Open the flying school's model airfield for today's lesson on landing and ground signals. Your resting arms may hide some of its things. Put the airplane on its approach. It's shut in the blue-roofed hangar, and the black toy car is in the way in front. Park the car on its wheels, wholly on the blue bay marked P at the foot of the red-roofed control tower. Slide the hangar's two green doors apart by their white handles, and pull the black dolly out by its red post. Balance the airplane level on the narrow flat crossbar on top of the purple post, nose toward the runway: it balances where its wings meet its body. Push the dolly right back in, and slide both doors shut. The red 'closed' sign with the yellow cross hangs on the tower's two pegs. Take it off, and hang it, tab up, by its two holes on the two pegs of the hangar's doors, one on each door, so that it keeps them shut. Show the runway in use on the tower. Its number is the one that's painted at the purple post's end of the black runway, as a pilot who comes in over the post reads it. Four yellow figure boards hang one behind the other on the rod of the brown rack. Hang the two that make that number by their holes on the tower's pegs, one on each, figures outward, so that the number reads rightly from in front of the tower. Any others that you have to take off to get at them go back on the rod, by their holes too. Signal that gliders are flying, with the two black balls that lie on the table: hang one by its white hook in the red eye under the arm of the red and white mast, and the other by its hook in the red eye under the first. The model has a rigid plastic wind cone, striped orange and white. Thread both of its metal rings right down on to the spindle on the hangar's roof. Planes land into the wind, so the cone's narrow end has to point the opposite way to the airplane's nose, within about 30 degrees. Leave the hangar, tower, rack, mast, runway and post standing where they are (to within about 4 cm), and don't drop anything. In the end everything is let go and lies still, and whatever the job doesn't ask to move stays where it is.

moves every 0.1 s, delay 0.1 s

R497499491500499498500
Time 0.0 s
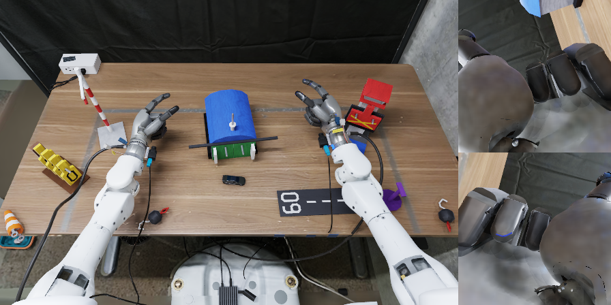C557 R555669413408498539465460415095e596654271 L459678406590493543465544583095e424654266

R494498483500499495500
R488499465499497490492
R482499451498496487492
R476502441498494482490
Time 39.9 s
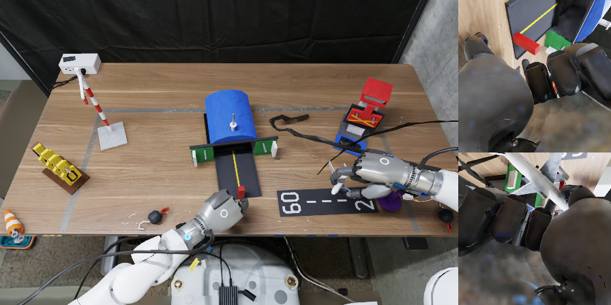C557 R573680339455589512556539427012e635592274 L502704333498580560568457560063e406643231

R492505505499498501491e499511505
R491506504e499512504
R492507504e499512502
R492507502e499512500
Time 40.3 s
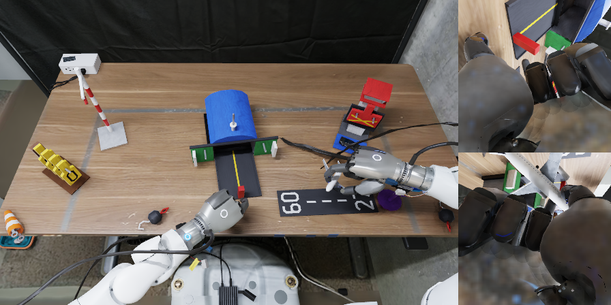C557 R570682342455589511558538428012e634597275 L502704333498580560568457560063e406643231

R490506501e499513500
R490506501499499501491e499514499
R491505500e498514499
R492505500e499514497
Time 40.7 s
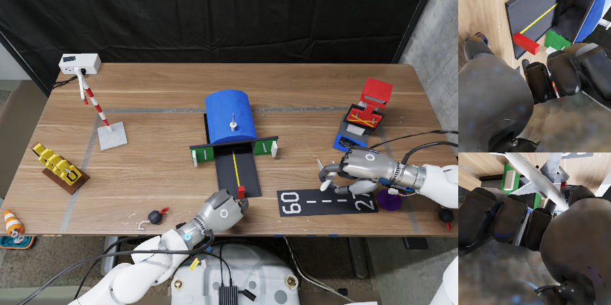C557 R567683342455589510558538428012e634601275 L502704333498580560568457560063e406643231

R493505498500500502491e499514495
R492504497e499514494
R494504496e499513492
R496503497499501501491e499511490
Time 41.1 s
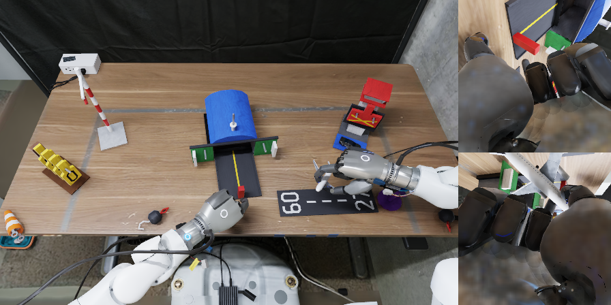C557 R564685343454588510558539428012e634605273 L502704333498580560568457560063e406643231

R497502496e500511489
R498501495499502501491e500510487
R500500494499503502491e500508486
R501500493e500507486
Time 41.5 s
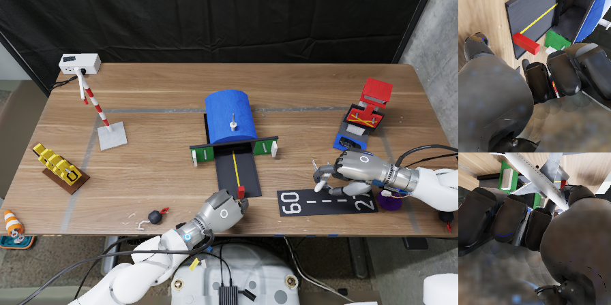C557 R564684342453588511556539427012e634609269 L502704333498580560568457560063e406643231

R503499492499502501491e500506486
R505497494e501504484
R506497493500502500491e501503484
R507497493500503500491e501502483
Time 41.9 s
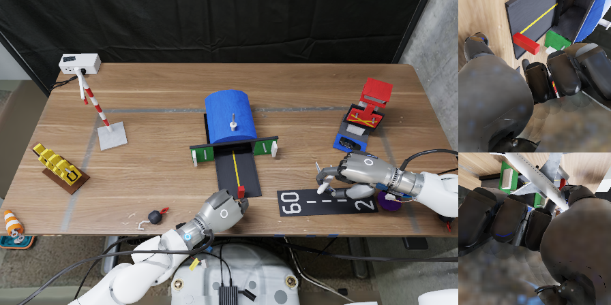C557 R565683340452587512554539425012e634611263 L502704333498580560568457560063e406643231

R509496493499503499491e501500483
R509495492499503499491e501499484
R510494493e501498484
R510494492499502500491e501497485
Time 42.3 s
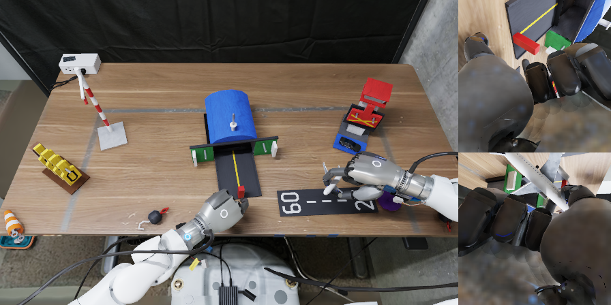C557 R569681338454588513551539423012e635610257 L503704333498580560568457560063e406643231

R512495493499503499491e501496485
R512493494500503498491e502494485
R512494493499502498491e501494486
R511493494499502499491e501494488
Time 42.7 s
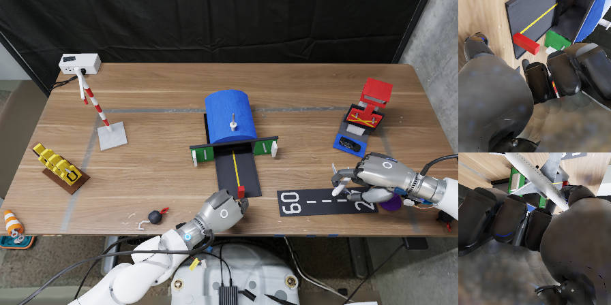C557 R574678336457589514550537421012e635609252 L503704333498580560568457560063e406643231

R511493495500502499491e501493489
R511494495500502498491e501493489
R510494495e501493490
R509494495499502499491e501494491
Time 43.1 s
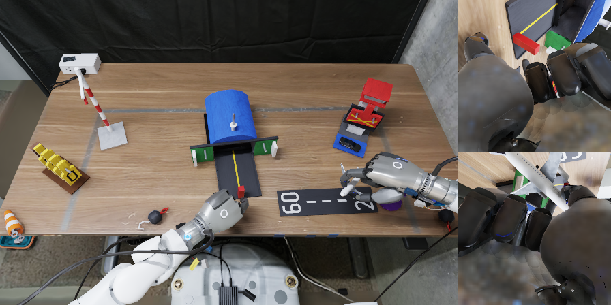C557 R578675334459590515549536420012e636606248 L503704333498580560568457560063e406643231

R509495496e501494492
R507496496500501499491e501494493
R506496497e501495495
R505496498500501499491e501496495
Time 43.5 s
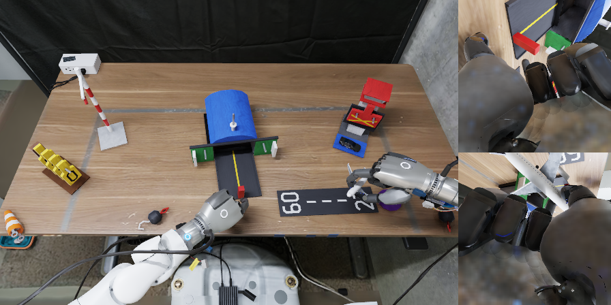C557 R581673333461591516548535420012e636604246 L503704333498580560568457560063e406643231

R504498499e500497496
R502499499e500498497
Re500499498
hold
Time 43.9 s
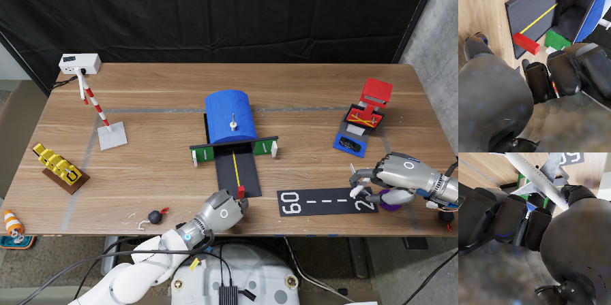C557 R582673333461591516548534419012e636604245 L503704333498580560568457560063e406643231

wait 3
R506498502499503497491
R513496504499506495491
R524491507498512492491
R533489509497516489491
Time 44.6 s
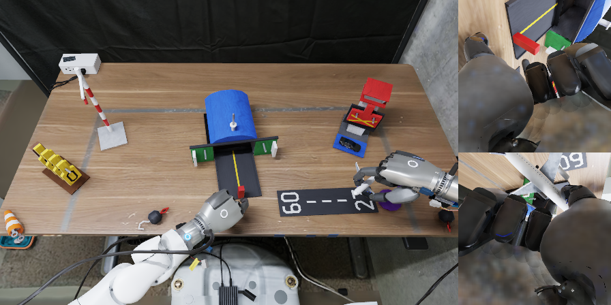C557 R586672334468593516544530416012e636604240 L503704333498580560568457560063e406643231

R541492511496520486491e495501458
R545497512496521484491e493501462
R543508512496521484491
R541517513496520485491
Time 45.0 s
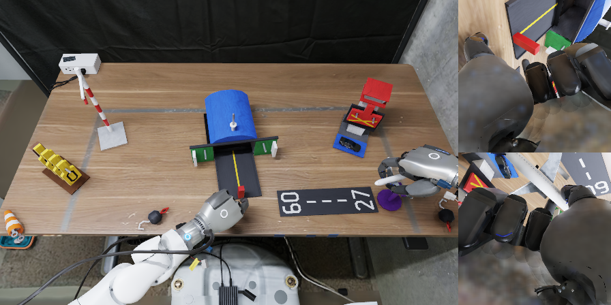C557 R604672340493598517523518404012e635604226 L503704333498580560568457560063e406643231

R533522508497517488491
R526521507497514490491
R514525503498508494491
R505527502499503497491
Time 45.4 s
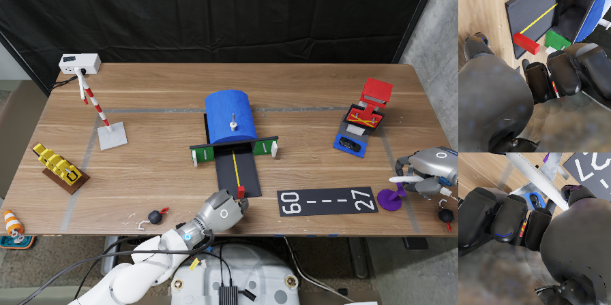C557 R618680344513598512503512401012e634605222 L503704333498580560568457560063e406643231

R500524500
R500518500
R500510500
R500504501
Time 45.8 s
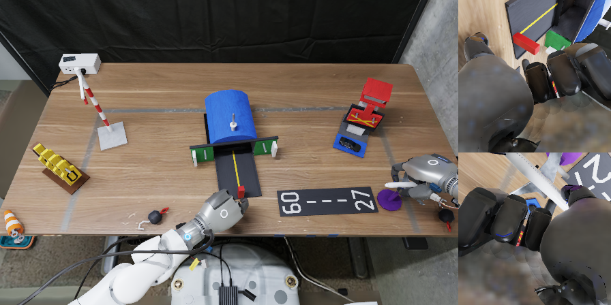C557 R618688344515598511502511401012e634606223 L503704333498580560568457560063e406643231

hold
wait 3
R499502500500498500491
R498505499499497500491
R498508498499496500491
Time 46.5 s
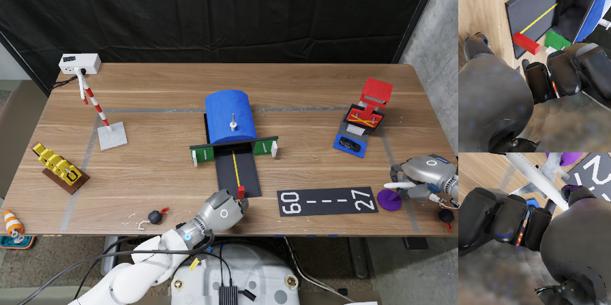C557 R618689344515598511503511401012e634606224 L503704333498580560568457560063e406643231

R498505499499497500491
R499505499
R499505499
R499505499
